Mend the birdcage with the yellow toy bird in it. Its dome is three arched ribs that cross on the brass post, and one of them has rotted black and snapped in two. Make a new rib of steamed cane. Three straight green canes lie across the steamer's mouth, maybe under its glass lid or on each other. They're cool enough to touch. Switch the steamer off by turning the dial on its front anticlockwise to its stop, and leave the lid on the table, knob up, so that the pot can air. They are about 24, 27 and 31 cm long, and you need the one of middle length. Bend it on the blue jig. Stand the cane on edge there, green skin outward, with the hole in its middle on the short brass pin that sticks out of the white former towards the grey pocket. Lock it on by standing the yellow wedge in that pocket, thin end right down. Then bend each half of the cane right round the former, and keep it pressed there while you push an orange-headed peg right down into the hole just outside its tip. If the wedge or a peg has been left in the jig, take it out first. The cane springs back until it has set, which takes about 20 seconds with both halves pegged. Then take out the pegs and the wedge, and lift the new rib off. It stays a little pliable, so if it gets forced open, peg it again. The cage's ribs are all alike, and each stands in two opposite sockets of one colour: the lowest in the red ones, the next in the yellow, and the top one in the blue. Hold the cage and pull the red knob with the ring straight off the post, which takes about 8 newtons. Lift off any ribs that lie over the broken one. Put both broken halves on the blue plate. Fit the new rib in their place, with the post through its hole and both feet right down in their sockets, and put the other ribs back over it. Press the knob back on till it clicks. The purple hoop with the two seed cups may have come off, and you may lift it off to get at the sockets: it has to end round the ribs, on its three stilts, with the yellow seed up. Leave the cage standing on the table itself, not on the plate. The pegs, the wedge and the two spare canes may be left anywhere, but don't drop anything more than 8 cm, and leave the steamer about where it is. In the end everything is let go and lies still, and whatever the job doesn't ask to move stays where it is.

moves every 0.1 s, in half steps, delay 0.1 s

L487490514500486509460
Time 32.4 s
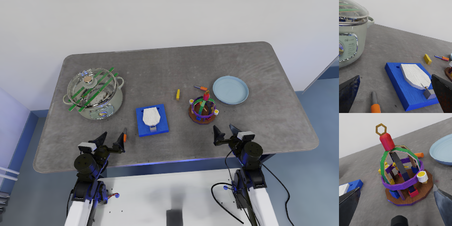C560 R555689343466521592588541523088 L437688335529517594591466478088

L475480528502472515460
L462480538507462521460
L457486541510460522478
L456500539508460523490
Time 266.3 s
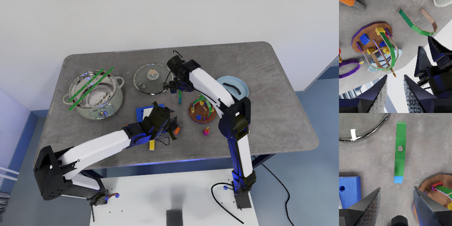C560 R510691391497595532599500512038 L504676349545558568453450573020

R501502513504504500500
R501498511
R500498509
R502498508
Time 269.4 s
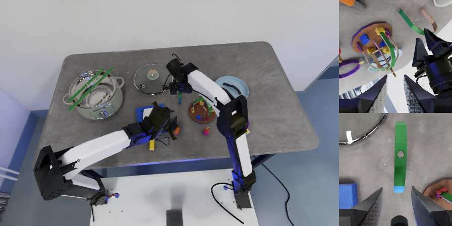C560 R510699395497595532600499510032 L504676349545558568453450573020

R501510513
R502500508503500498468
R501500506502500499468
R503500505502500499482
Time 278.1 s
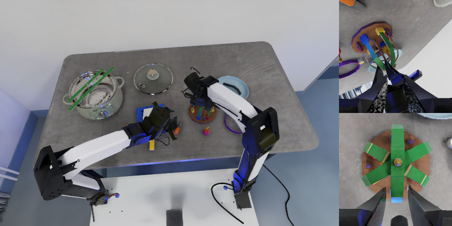C560 R537695372517595528588498452026 L504676349545558568453450573020

hold
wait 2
R498468485500496500516
R500436472502492499516
R529442465504480500509
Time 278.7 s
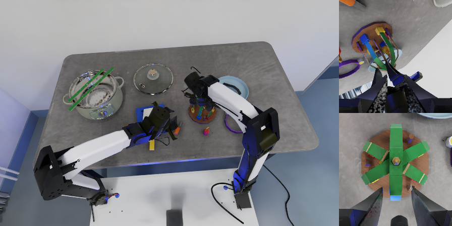C560 R537691370516595528588499453041 L504676349545558568453450573020

R556470466506470499500
R548492479503476498500
R542498485507472501500
R548504479507464501500
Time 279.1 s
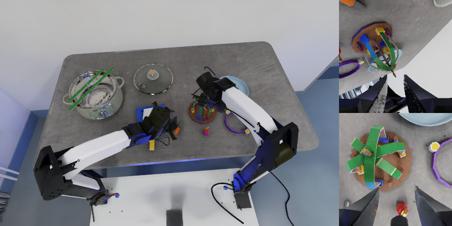C560 R546688364512594532594499467041 L504676349545558568453450573020

R542498485507472501500
R540502489507470501500
R549510481508466502500
R542506485507472501500
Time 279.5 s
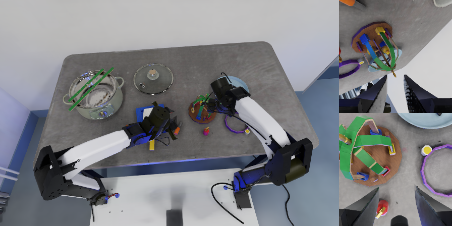C560 R557690360505593536599501484041 L504676349545558568453450573020

R539506487509468500500
R548512484510464501500
R540508486509470500500
R537508488510466501500
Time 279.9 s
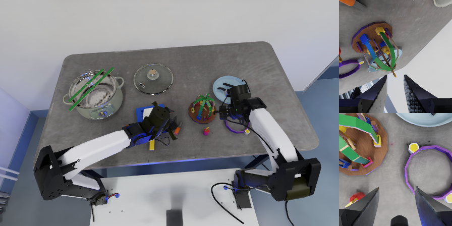C560 R567693356500592539600500499041 L504676349545558568453450573020

R546514483510462501500
R539510484509470500500
R538510485509466500500
R547514485512464500500
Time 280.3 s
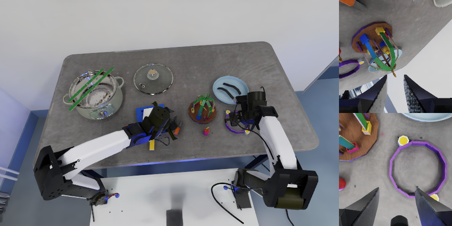C560 R575696352492591540599501517041 L504676349545558568453450573020

R540514486510468501500
R536516486512464500500
R544522484512462500500
R539520484509468500500
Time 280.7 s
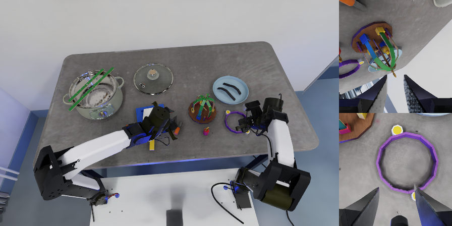C560 R586701348484590541594501533041 L504676349545558568453450573020

R530518488510468501500
R526520490510472501500
R525522488508474502500
R519516494508478502500
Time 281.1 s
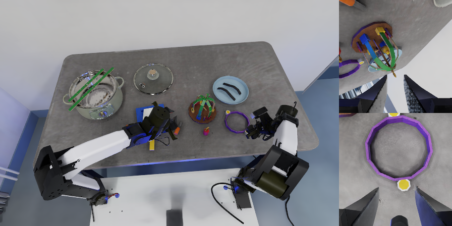C560 R592705345479589540589501545041 L504676349545558568453450573020

R514510497508482502500
R504502500507488501500
R499504503507490501500
R497506506506492503500
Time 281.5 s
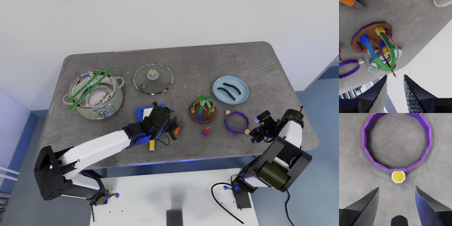C560 R595709343476589540585499553041 L504676349545558568453450573020

R498510508506494503500
R498508508505494501500
R498508508505494501500
R499510507505494501500
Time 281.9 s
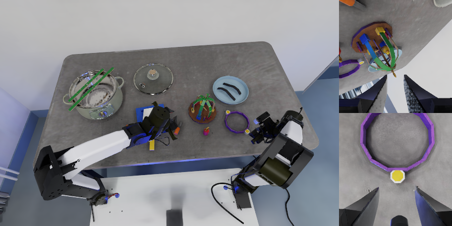C560 R596711344475588539583499555041 L504676349545558568453450573020

R497504506506496503500
R494498506506496503500
R494494506505498504500
R493494504
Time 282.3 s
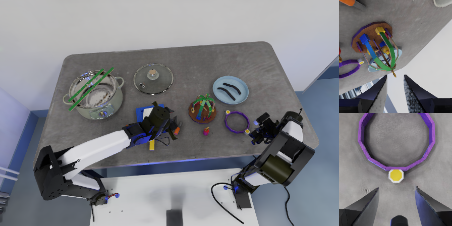C560 R596713344474588540583499556041 L504676349545558568453450573020

R493494504
R493494504
R493494504
R493494504
R493494504
R493494504
R495496503
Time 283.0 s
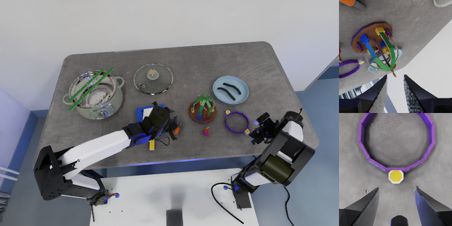C560 R596712344473587540583499556041 L504676349545558568453450573020

R497498502
hold
hold
R493514508
R487532517
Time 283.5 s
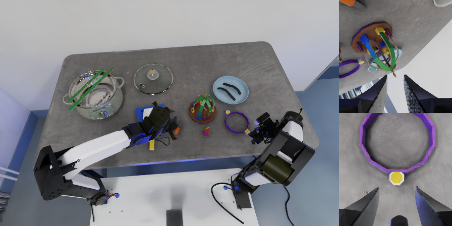C560 R596713344473587541582499557042 L504676349545558568453450573020

R485542522
R489542525
R498526517
R503510510
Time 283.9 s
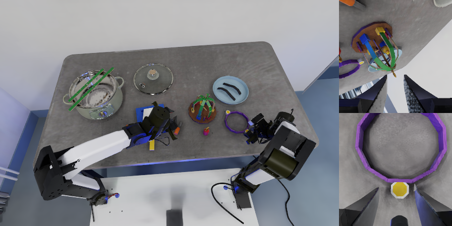C560 R592720348471587541582500558042 L504676349545558568453450573020

R504502502501502497460
R504502500501502497460
R504502500501502497473
R503502501499500498480
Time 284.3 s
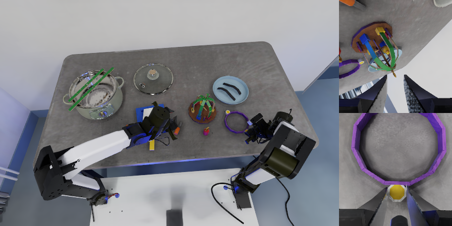C560 R593720348472587541582499557021 L504676349545558568453450573020

R503502501499500498480
R503502501499500498480
R498470497
R494438494498502497490
R473410481494504497490
R452404465487508498490
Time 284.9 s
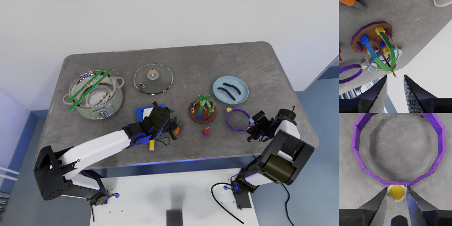C560 R592709348474587542582497557021 L504676349545558568453450573020

R436406472485512497490
R434410485485516497490
R427418509488522495490
R423422526491526496490
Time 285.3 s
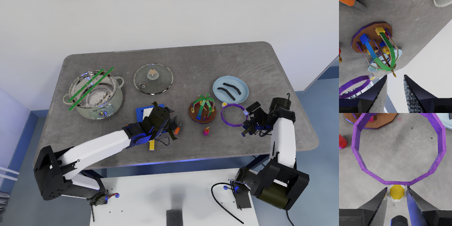C560 R578691346479590537585498553021 L504676349545558568453450573020

R420424529496528498490
R419424528502530499490
R429446529504528500490
R439466535505526501490
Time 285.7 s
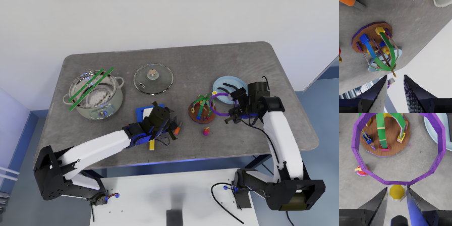C560 R561677351484590539590497543021 L504676349545558568453450573020

R449478536506524503490
R450492545511520503490
R447506553512518505490
R454512552512514505490
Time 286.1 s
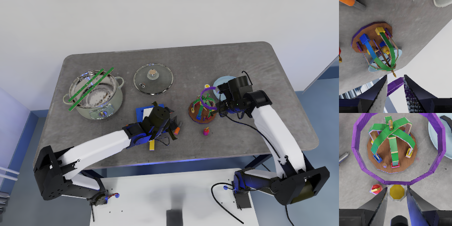C560 R550677357486590542594498534021 L504676349545558568453450573020

R470526540511512503490
R486536529510510501490
R492538523507508501490
R496528521509504500490
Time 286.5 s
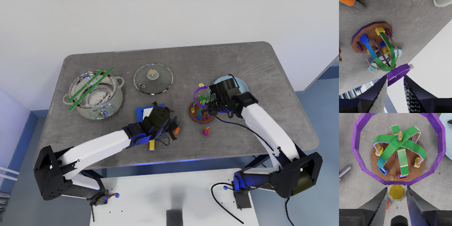C560 R546685361486589544595500530021 L504676349545558568453450573020

R498522517509504500490
R502518512506504499490
R502512512506504499490
R502510512506502499490
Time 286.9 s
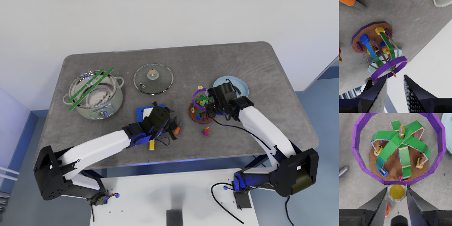C560 R545689362486588545595500530021 L504676349545558568453450573020

R502510512506502499490
R502510512506502499490
R501510511506502499490
R501506511506502499490
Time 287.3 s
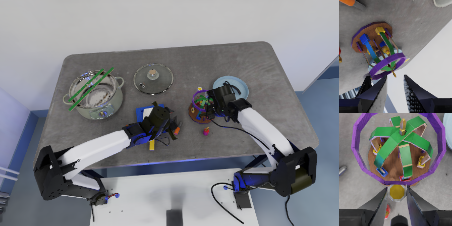C560 R545692362486588545595500530021 L504676349545558568453450573020

R502500512505504497490
R502496512505504497490
R504494511506502499490
R503494510
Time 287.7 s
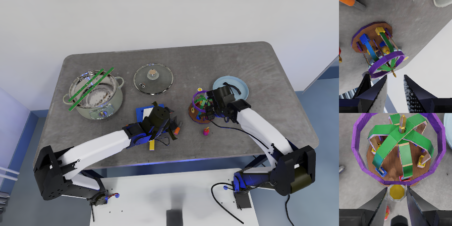C560 R545693362486588546596500530021 L504676349545558568453450573020

R503494510
R500492509
R500492509
R503492510
R503492510
R501492511
R500494509
R502494508
R503492510
R501492511
R500492509
R501492511
R503492510
R503492510
R501492511
R500492509
R500492509
R503494510
R503494510
R501494511
R501492511
R503502514
R506510519505500501490
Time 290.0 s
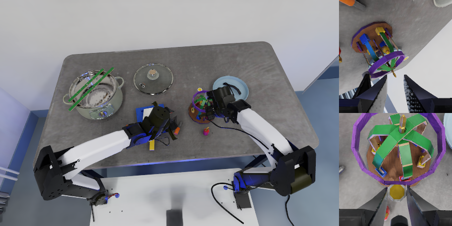C560 R545694362486588546596500530021 L504676349545558568453450573020

R507520517
R503522514
R500524512
R500526512
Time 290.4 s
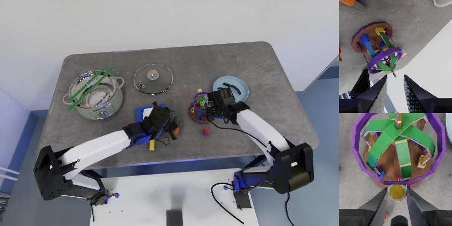C560 R546699363485588546595501530021 L504676349545558568453450573020

R502524512
R501522511
R501512511506500499490
R501510511506500499490
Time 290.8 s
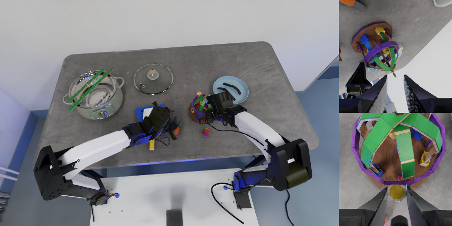C560 R546704363485588546595501530021 L504676349545558568453450573020

R501510511
R501512511
R501506511
R501506511
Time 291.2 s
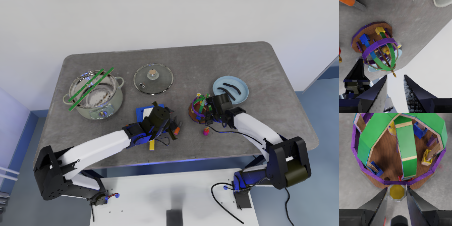C560 R546707363485588546595501530021 L504676349545558568453450573020

R501506511
R501506511
R501500511
R503500510
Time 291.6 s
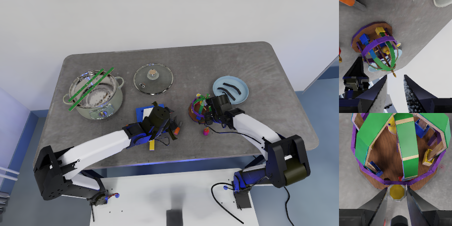C560 R545708364484587547595501530021 L504676349545558568453450573020

R504500507
R504498507
R503498505
R503498505
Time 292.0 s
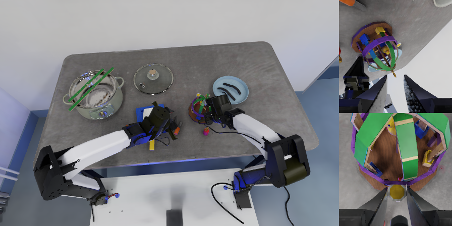C560 R546708364484587547595501531021 L504675349545558568453450573020

R503498505
R503498505
R503498505
R503498505
R503498505
R502498503
R500498504
R500498504
hold
R500498504
R500498504
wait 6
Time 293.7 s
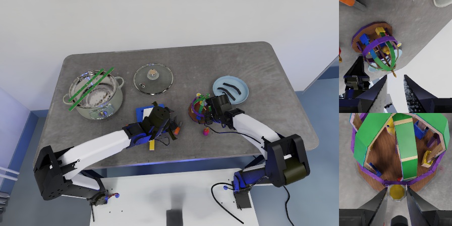C560 R546708364485587547595500530021 L504675349545558568453450573020

R501498502500502500522
R501498502500502500522
R500500500500500500517
R500504496
R499504494
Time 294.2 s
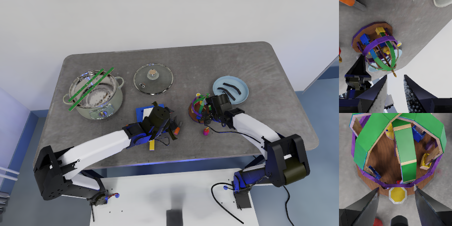C560 R546707365485586549595499530041 L504675349545558568453450573020

R501506493
R501504493
R501476469492498498500
R503450445489496497500
R498470432476490491500
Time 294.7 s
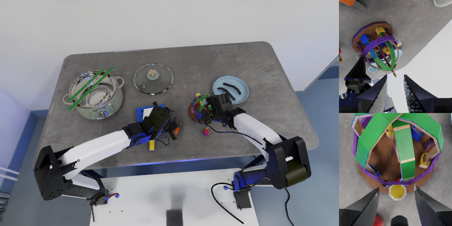C560 R546702362486586548595499531041 L504675349545558568453450573020

R493510431463486487500
R495524447468490488500
R495520455472492491500
R492516458474490492500
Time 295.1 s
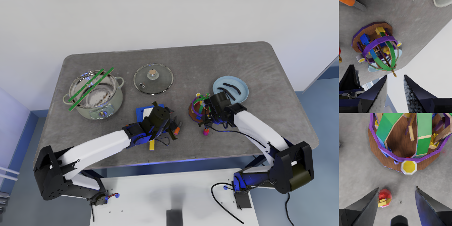C560 R545702355489593534593498536041 L504675349545558568453450573020

R491516457474490492500
R494514462477492492500
R498516471483494494500
R499518478486496496500
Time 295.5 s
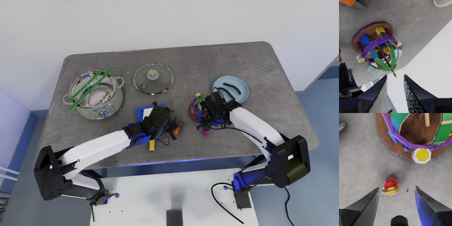C560 R543704350493597522591498541041 L504675349545558568453450573020

R498518480489496497500
R498520480489498497500
R498520480489498497500
R498516485492498498500
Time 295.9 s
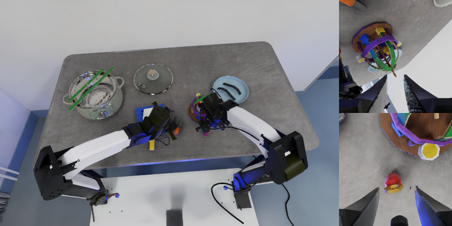C560 R543707348494598518590498543041 L504675349545558568453450573020

R500508488495498499500
R500504488
R500504488
R500504488
R501504490
R501504490
R501504490
R501504490
R501504490
R501504490
R501502490
R502502492
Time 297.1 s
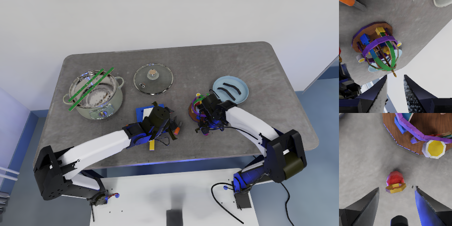C560 R543708348495598517590498543041 L504675349545558568453450573020

R500500496
hold
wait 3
R497516499
R497532502
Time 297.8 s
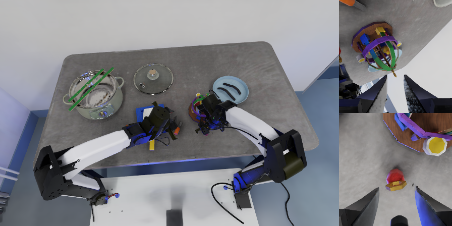C560 R543709347495599516590498544041 L504675349545558568453450573020

R496544505
R493542508
R493540511
R493540511
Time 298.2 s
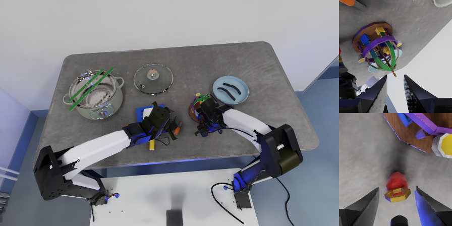C560 R542717347495599515590498544041 L504675349545558568453450573020

R495526507
R496510505
R498500504501500502460
R499500503501500502460
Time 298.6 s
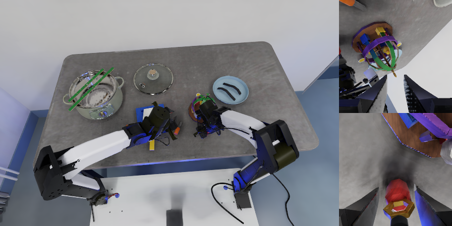C560 R542720348495599516590498544027 L504675349545558568453450573020

R499500503501500502473
R498502501501500502474
R498502501500500500474
R500460509
R503418517500504500490
R504396523
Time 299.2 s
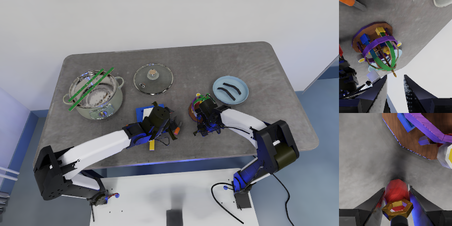C560 R541713350494598517590498544027 L504675349545558568453450573020

R506400522497504499490
R507406528496506500490
R505408536496506500490
R504414544496506498490
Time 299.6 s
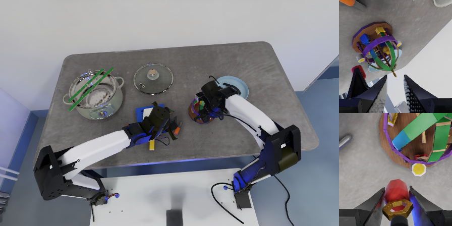C560 R541693358494598518592499540027 L504675349545558568453450573020

R503418549496506498490
R504426555496506498490
R506430559495508499490
R504460551495506499490
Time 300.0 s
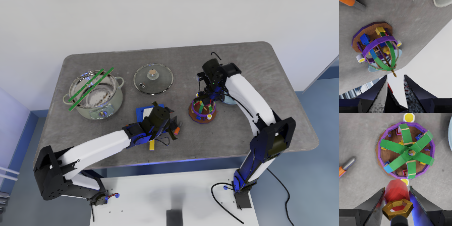C560 R540677371495598518593498536027 L504675349545558568453450573020

R505490536495506499490
R502506529495504499490
R501504527
R501504522
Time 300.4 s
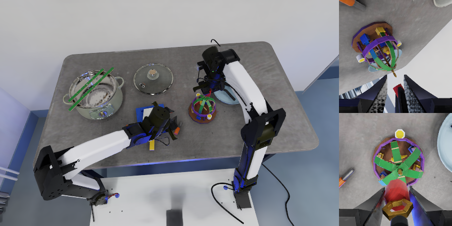C560 R541675377496598517594498533027 L504675349545558568453450573020

R501510513
R501514506500502500490
R501518506
R500516509
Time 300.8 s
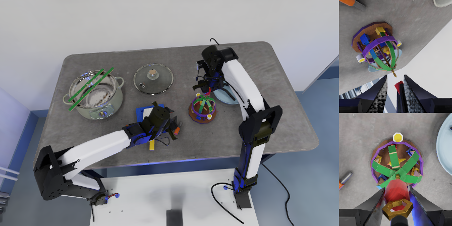C560 R541678378496599515594498533027 L504675349545558568453450573020

R500512512
R500506509
R501502506
R502502503
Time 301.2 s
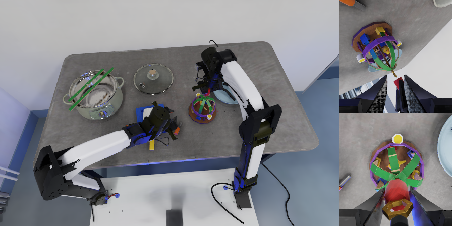C560 R541679379496599516595498533027 L504675349545558568453450573020

R502502503
R500500504
R500498504
hold
